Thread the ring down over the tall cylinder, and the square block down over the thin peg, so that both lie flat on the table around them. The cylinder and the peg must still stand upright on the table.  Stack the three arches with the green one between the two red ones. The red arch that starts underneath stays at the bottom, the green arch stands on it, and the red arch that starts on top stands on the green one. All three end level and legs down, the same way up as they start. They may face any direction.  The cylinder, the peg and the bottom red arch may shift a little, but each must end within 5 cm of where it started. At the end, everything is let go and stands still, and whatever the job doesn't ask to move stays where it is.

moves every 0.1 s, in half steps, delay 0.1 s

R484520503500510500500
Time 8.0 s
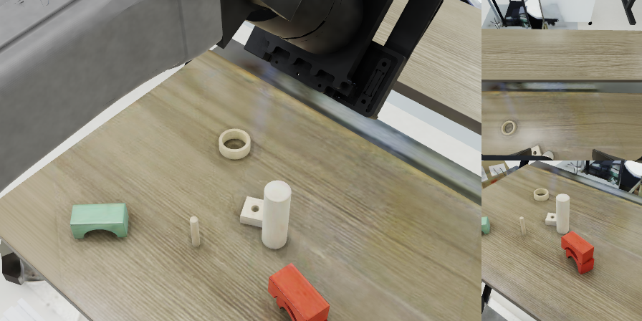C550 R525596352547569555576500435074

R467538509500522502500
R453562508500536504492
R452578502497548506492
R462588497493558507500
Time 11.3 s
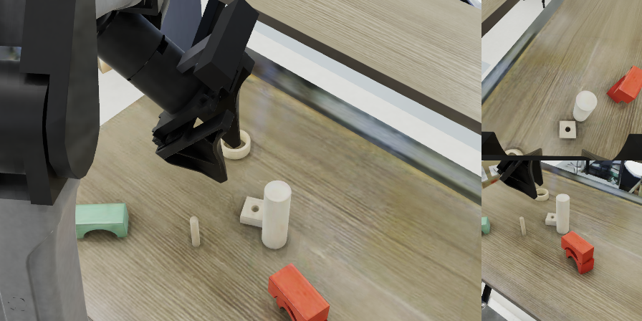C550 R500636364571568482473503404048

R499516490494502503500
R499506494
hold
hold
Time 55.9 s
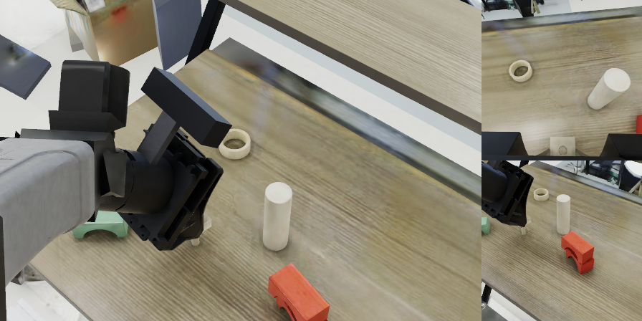C550 R489646351554571546565500424026

R505524484497502494490
R505524484497502494490
R505520484497502494490
R505522484495502494490
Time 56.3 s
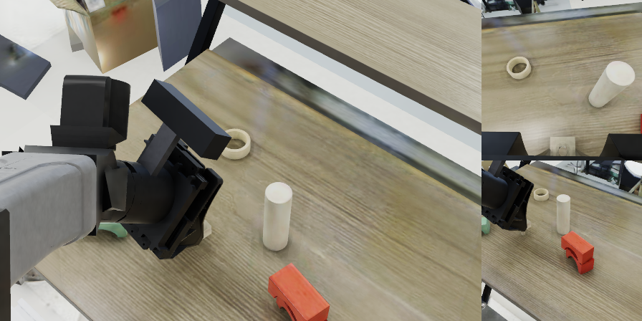C550 R489649350554570547565501424026

R505522484495502494490
R505520486497502494490
R505522484497502494490
R505522486497504494490
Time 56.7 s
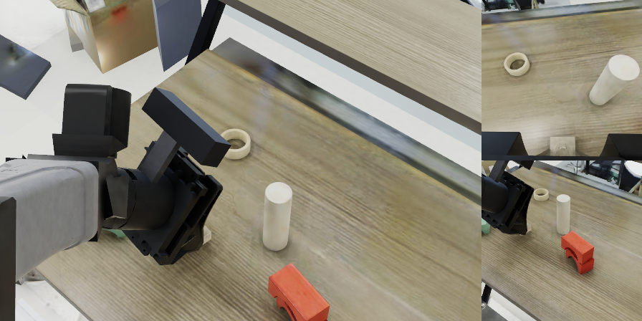C550 R489651350553570547565501424026

R505520484495504494490
R507518485497504494490
R507518489499504494490
R507514493501504494490
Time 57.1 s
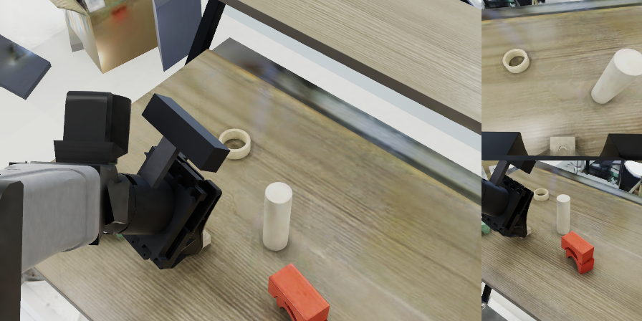C550 R488653351553570547566501425026

R508510495501504494490
R508504495503504494490
R507504491499504494490
R507506485497504494490
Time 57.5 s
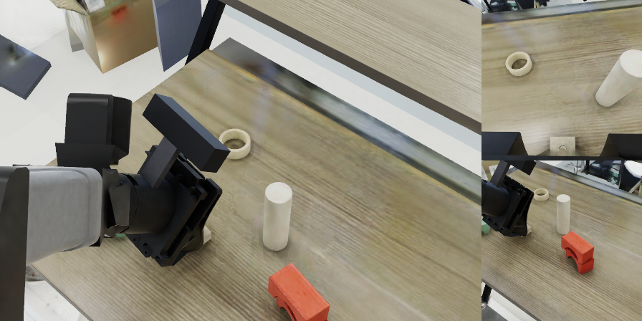C550 R488654352553569549566503425026

R507506485497504494490
R507506485497504494490
R507506485497504494490
R507504487500504496490
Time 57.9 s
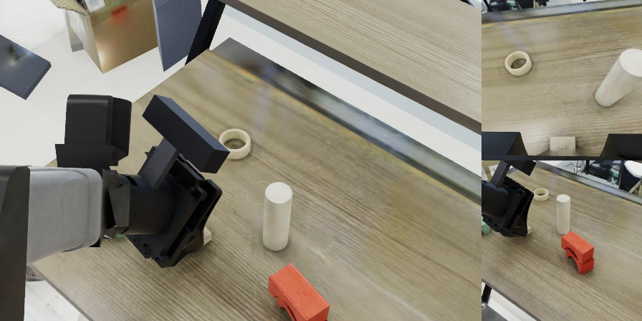C550 R488654352554569549566502425026

R505504490
R503504492
R501504492
R499502494
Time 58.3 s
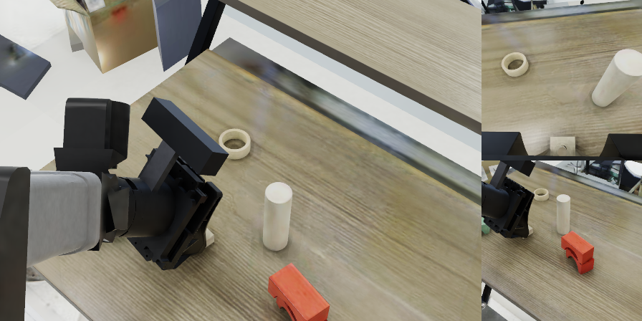C550 R489654351556567548565501424026

R499502494
R500502496
hold
hold
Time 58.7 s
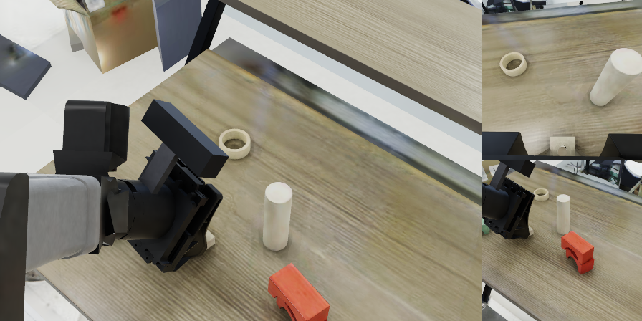C550 R489654351556567548564501424026

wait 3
R496502500
R496502500
hold
R498502500498500500518
R498502500498500500518
R498500502500500500514
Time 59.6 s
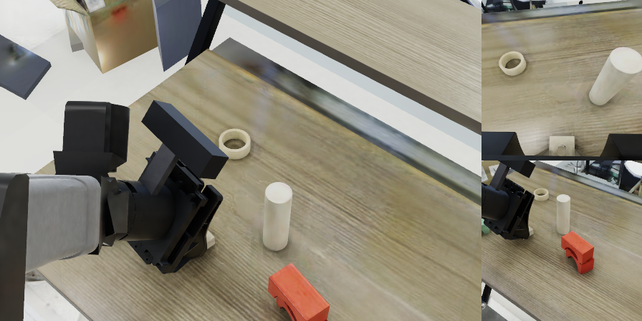C550 R490654350557567547564499423036

R493502511502498504500
R493502511502498504500
R493502511502498504500
R494484527508498503500
R494464541516498503500
R493450539514496503500
R493436537514496505500
R495402539516494503500
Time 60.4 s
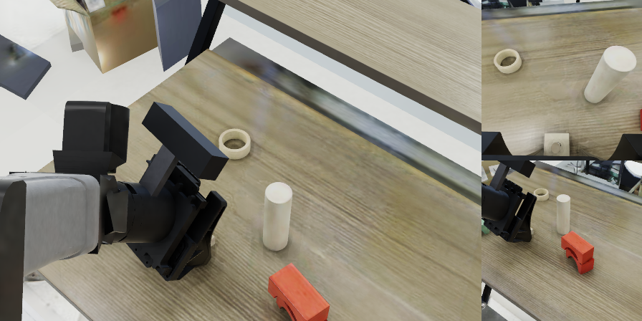C550 R490654348557569545564498423043

R500370542520494500500
R509352561518480500506
R517348577514468501506
R524382592508460499507
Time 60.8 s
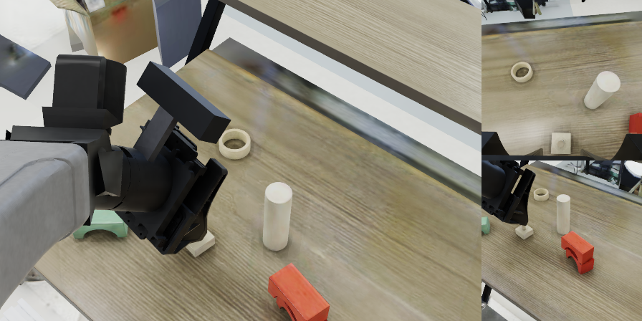C550 R489640350552570548567501426047

R525416602504454498500
R520452587498458498500
R520472589498458496500
R525472600502456496500
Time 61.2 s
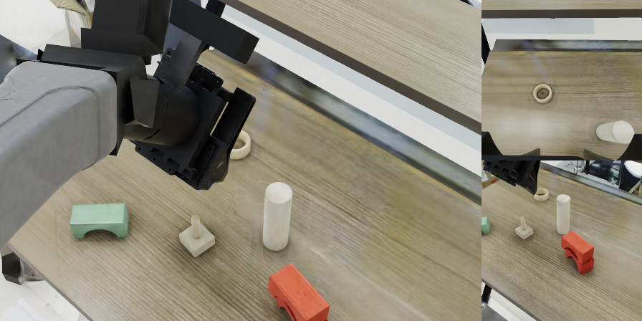C550 R493631361542573554578502438052

R524472592504462496500
R523494584502462496506
R521508578500464496506
R525518574498466496500
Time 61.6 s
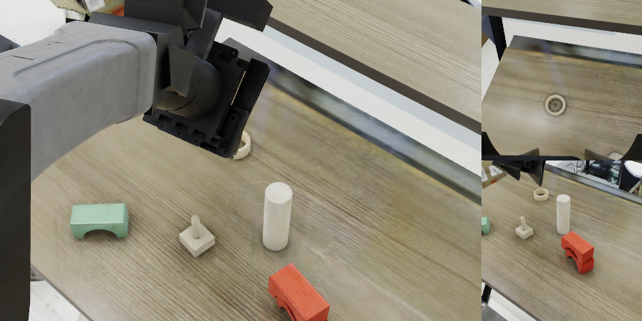C550 R495634371530576557588502452057

R521506558502474496500
R521496556507480493500
R521492558509484493500
R523494558509488493500
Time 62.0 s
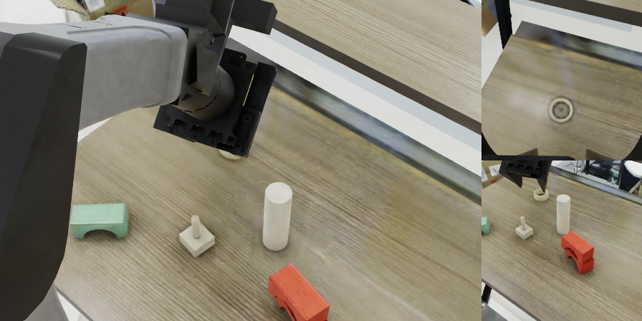C550 R496640376521580556593502462059

R523494550509490493500
R522490546509492493500
R522484546511492493500
R524484544511494491500
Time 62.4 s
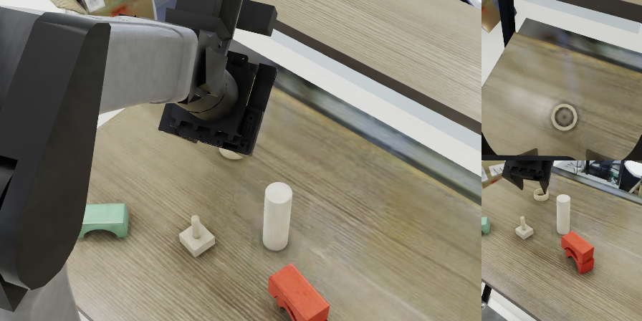C550 R497644378518580557594502466059

R524486542511496491500
R524488540509498491500
R521490536509498493500
R521486534509498493500
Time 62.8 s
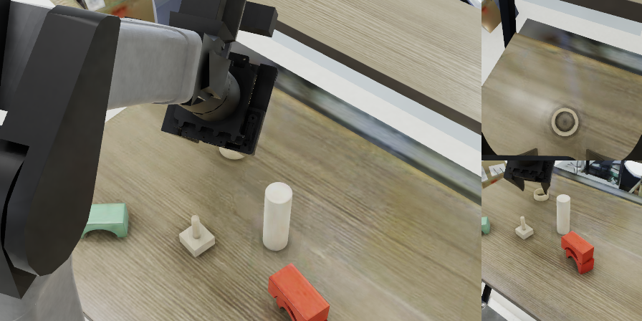C550 R497646380518580557595502468059

R521482534509498493500
R519482530509498491500
R519482530509498491500
R519482530507500491500
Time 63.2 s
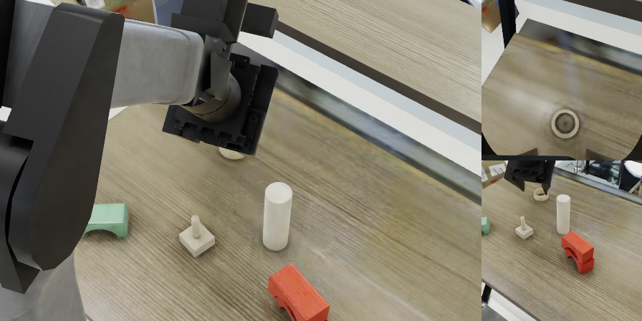C550 R497646380517580558595503468059

R519482528507500493500
R518482526507500493500
R516484519505500493500
R511490509
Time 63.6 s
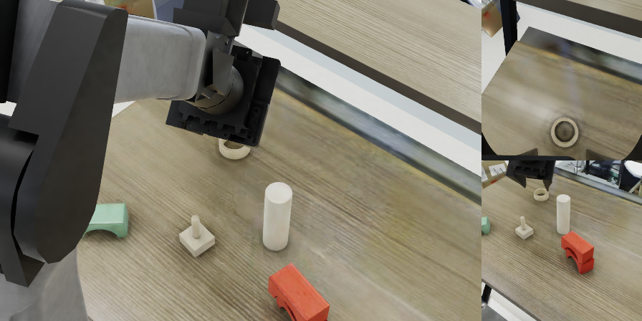C550 R499645383518578560595502469059

R506496503
hold
hold
hold
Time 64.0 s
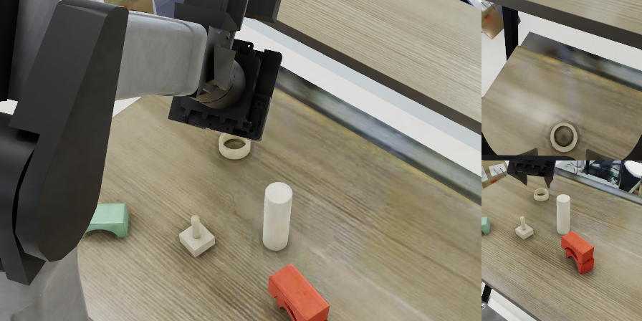C550 R499644384519577561595501469059

hold
hold
hold
R505506514502486500500
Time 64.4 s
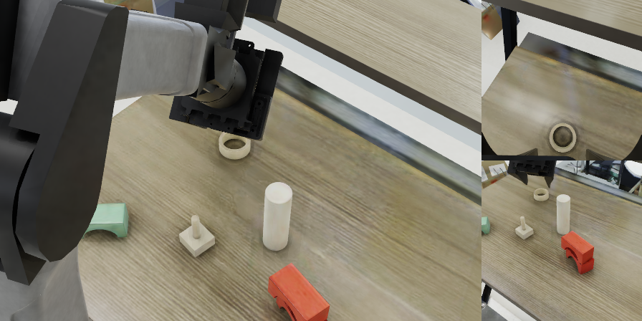C550 R499644384519577561595501469059

R511510529504472498500
R508522525502464498500
R493528515500462500500
R485528507500464502500
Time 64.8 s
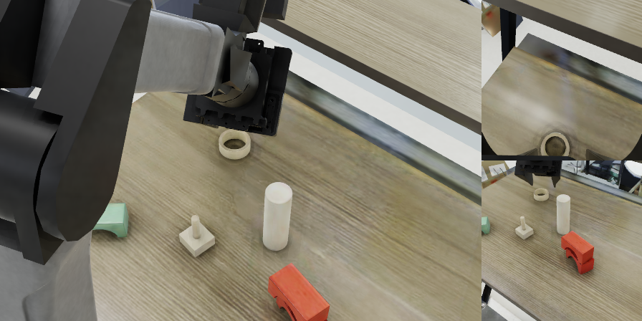C550 R503646387516577562597498477059

R482526506500468504500
R484520501500474504500
R484520499500482504500
R484518501500488504500
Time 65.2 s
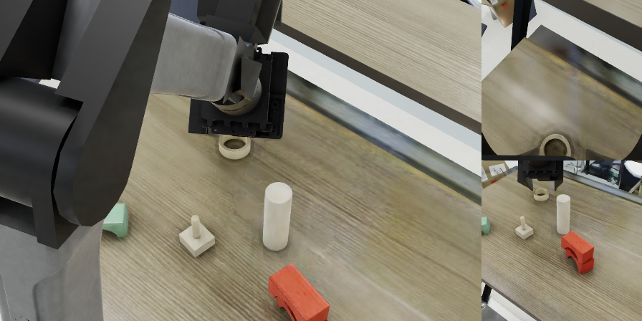C550 R503649388508577563599498489059

R484524497501490506500
R483528493499492506500
R483526491499494506500
R483524487497494506500
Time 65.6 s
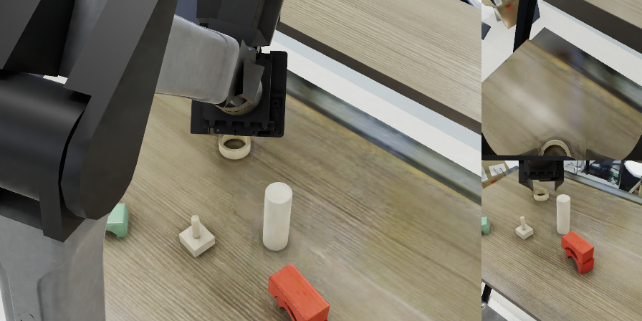C550 R503650389507576565600498492059

R483524485497494506500
R482522483497494506500
R482522483497496506500
R482522483495496507500
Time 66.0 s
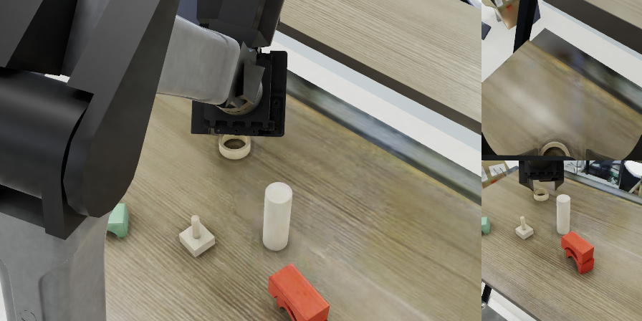C550 R503651390507575565600498492059

R482522483495496507500
R485518485497496506500
R489514489496498504500
R493506495
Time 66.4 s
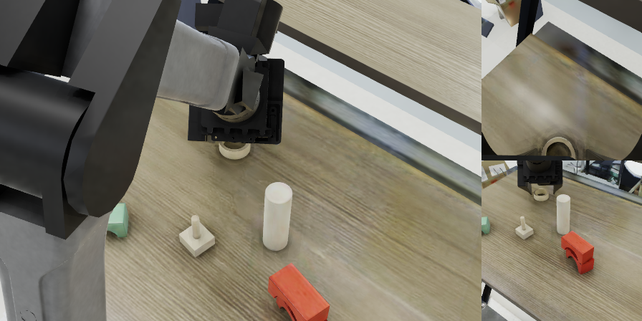C550 R502653388504577564600500493059

hold
hold
hold
R500500500500500500471
R500500500500500500471
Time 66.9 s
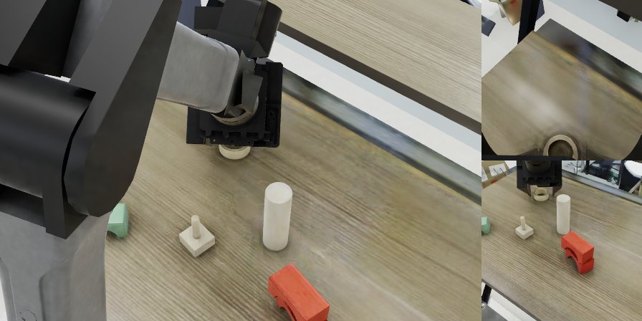C550 R501653388504577564600500494051

R500500500500500500485
R500500500500500500494
R500500500500500500494
R500500500500500500494
R500500500500500500504
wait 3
R505478512506500497500
R510458523510500497500
R508442521510500497500
R508424521510500497500
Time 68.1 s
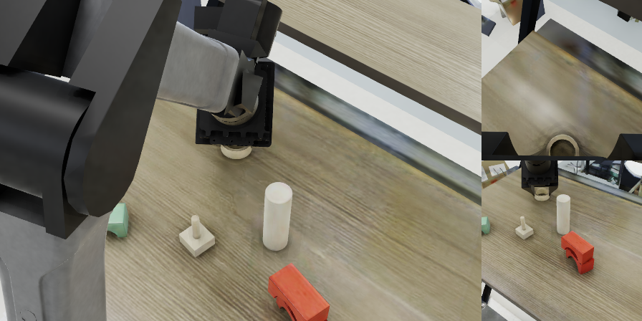C550 R501653388503577563600501494036

R516390501512496495500
R523356482515490493500
R536338457521482490500
R545338444523476488500
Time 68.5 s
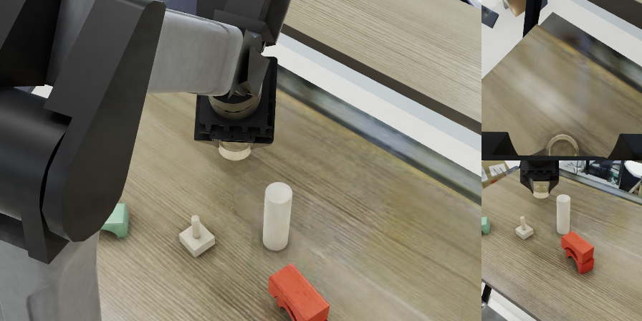C550 R501645381500581559600503495036

R544354426521470486500
R541368418519464486500
R536392427517466486500
R535408441519468486500
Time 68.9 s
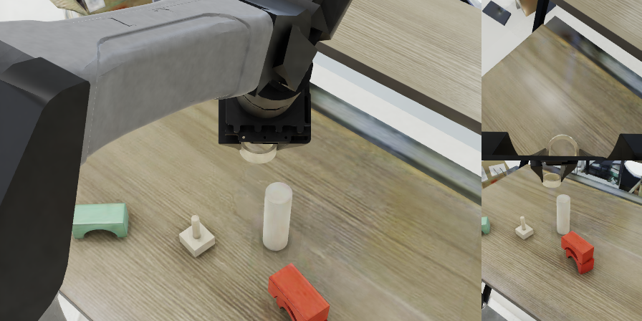C550 R508629364494580560600505504036

R528424451517470486500
R520438474515476487500
R513462491515482487500
R508482497513486489500
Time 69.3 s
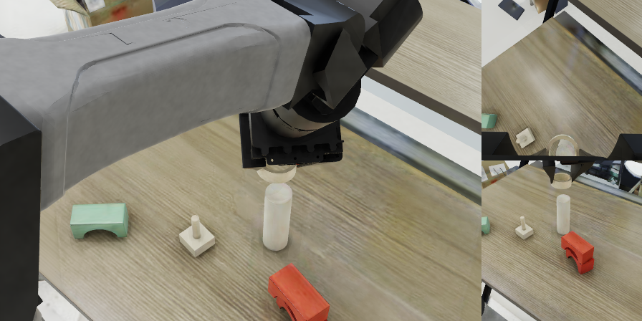C550 R511624355487579560599505515036

R505496490509492491500
R501504486507494493500
R499504488505496493500
R501498492507496493500
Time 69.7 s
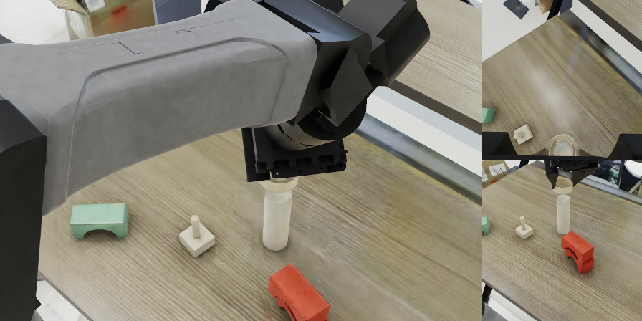C550 R512626353485579560598505519036

R502490496507498493500
R504490498507498493500
R504492502509498491500
R504496502509498491500
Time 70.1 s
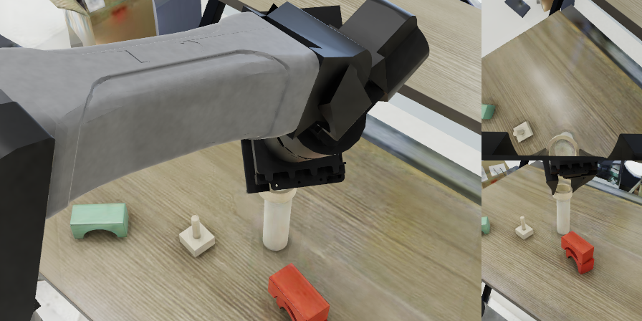C550 R512629352484579560598505520036

R504496500507500493500
R504488502507500493500
R504484500505500493500
R502484500505500493500
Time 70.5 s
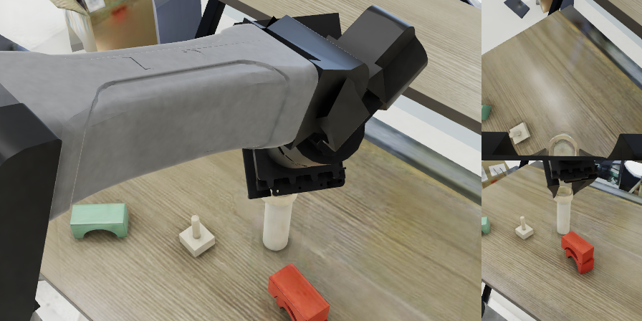C550 R512630352485578561598504520036

R502484500505500493500
R502484500505500493500
R502484498505500493500
R502486500504500496500
R504488502
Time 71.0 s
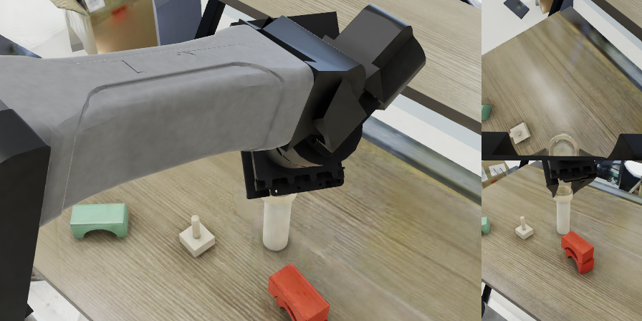C550 R512629352486577562598502520036

R502494502
R502496502
R502496502
R502496502
R502496502
R502496502
R502496502
R502496502
R502496502
R502496502
R502496502
R502496502
R502496502
R502496502
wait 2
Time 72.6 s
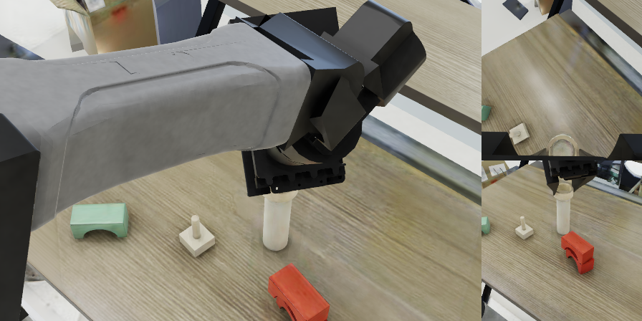C550 R512628352486577562598501520036

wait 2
R500502498
R500508498502500498500
R498510498
R498510496
R491516493
R491520493
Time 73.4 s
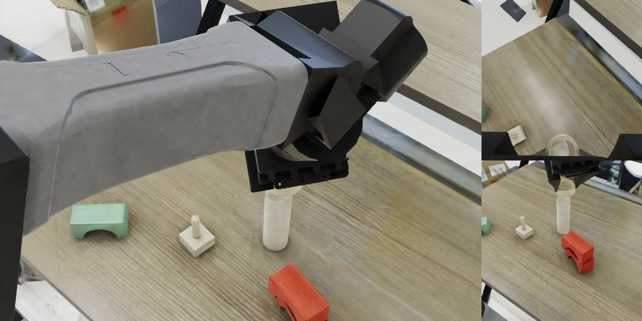C550 R513627353488576564598498520036

R491520493
R491520491
R491518491
R493512495
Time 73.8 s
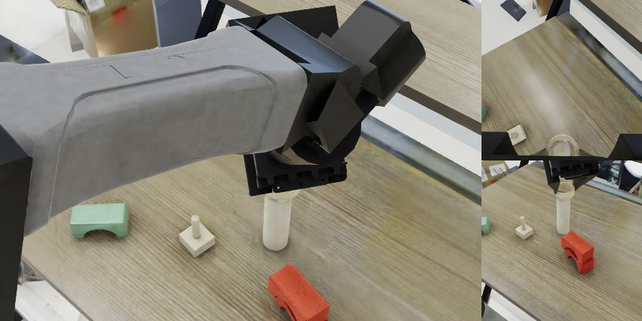C550 R513629352488576563598499520036

R498504498
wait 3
R500506500498500502500
R500512500496500504500
R500516500495500507500
R500522500493500507500
R500526500493500509500
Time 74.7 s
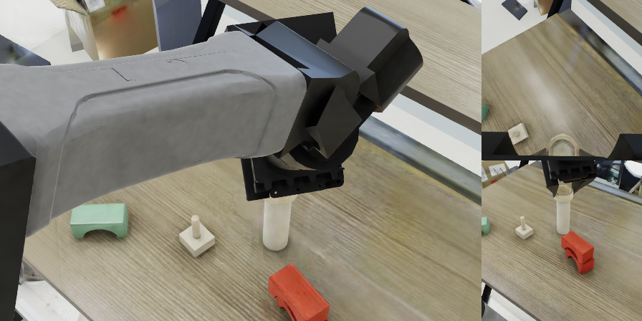C550 R512630352487577563598500520036

R500530500491500511500
R498530498493500507500
R498530498496500504500
R496530496
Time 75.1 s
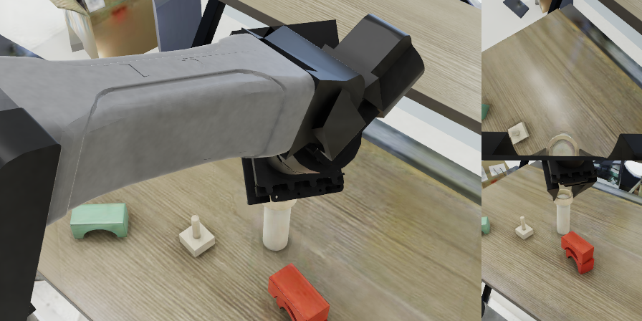C550 R512632352486577562598502520036

R493532493498500502500
R493528493
R493520495
R496516496
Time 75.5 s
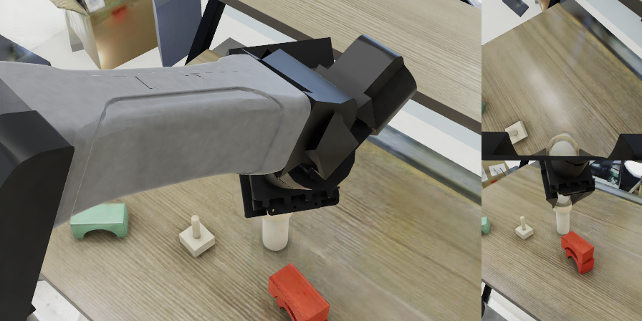C550 R511636351485578561598502520036

R500514500
R498514498
R498518498
R498520498
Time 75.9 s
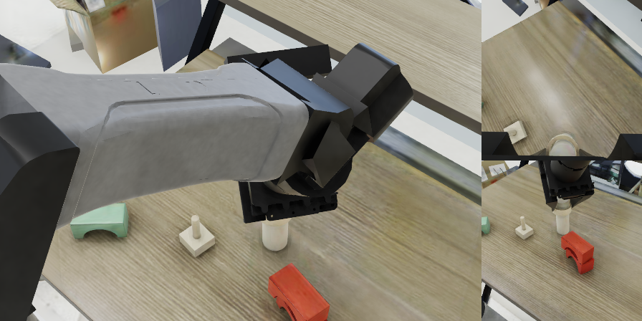C550 R511638351486577562598502520036

R498520498
R496522496
R496526498
R496524496
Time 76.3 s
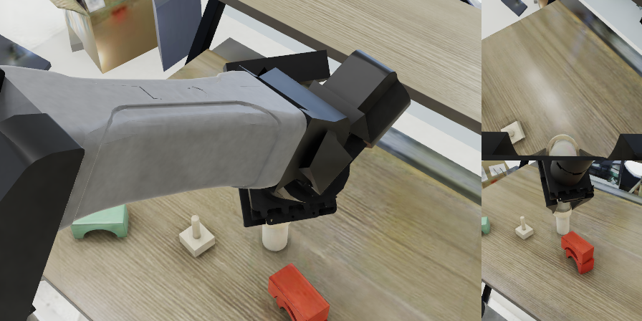C550 R511640351487577562598501520036

R496526496
R496528496
R496528496496500504500
R496530496495500507500
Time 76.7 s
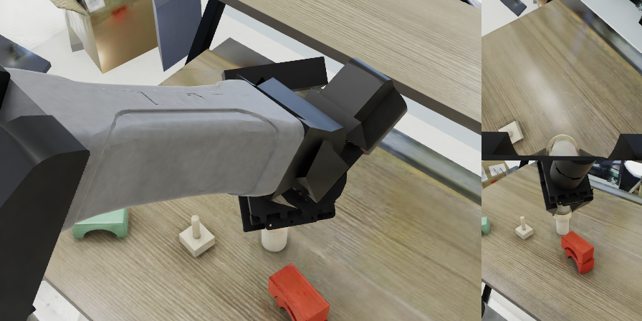C550 R511641351487577563598500520036

R496532496495500507500
R496530496495500507500
R493534495495500507500
R496534496495500507500
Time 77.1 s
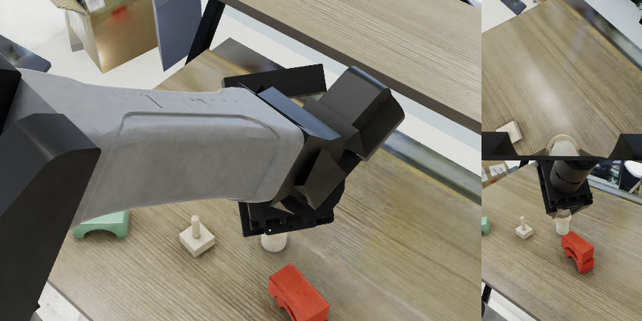C550 R511643351487576563598500520036

R496532496495500507500
R494532497495500507500
R496532496495500507500
R493532495495500507500
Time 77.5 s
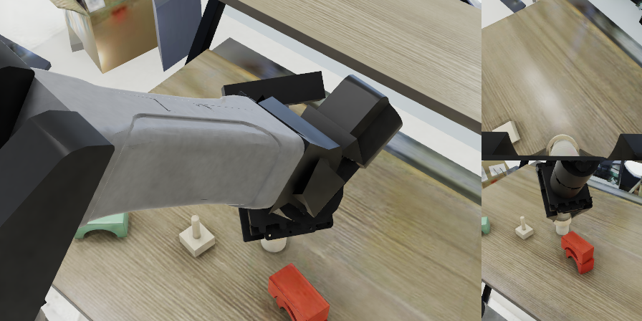C550 R511645351487576563598499520036

R493534495495500507500
R493534495495500507500
R496532496495500507500
R493532495495500507500
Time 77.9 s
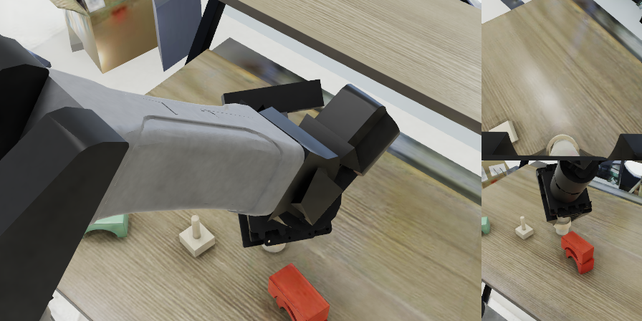C550 R511648351487576563598499520036

R494532497495500507500
R493530495495500507500
R496532496495500507500
R498530500497500506500
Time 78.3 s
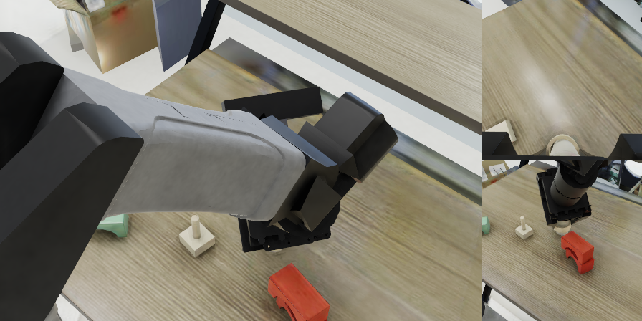C550 R511650351487576563598499520036

R502526504498500504500
R504520504498500502500
R500518502
R498518498
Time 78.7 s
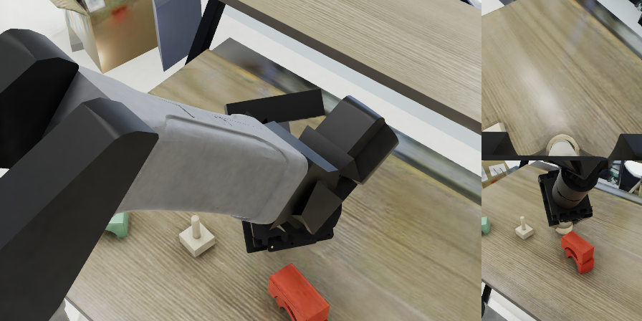C550 R513651352489576564598498520036

R496518496497500506500
R496518496497500506500
R496518496497500506500
R494518497497500506490
R494514499496500504490
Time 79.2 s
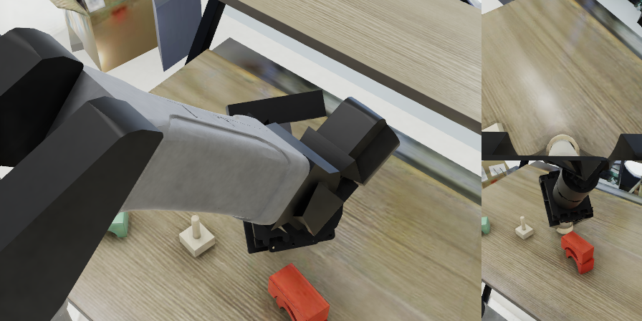C550 R513652352488576564598498520037

R496508500498500502504
R498504500
hold
hold
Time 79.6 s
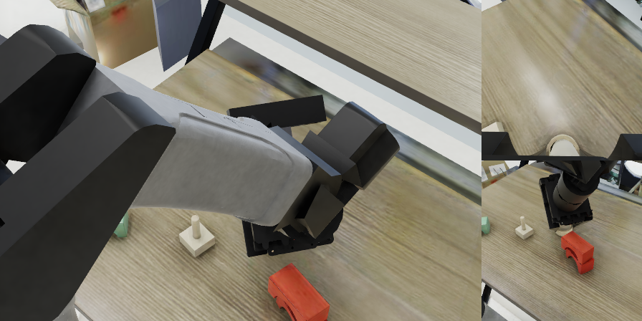C550 R512653352487576563598499520036

hold
R498502500500500502518
R498500500500500502518
R498500500500500502512
hold
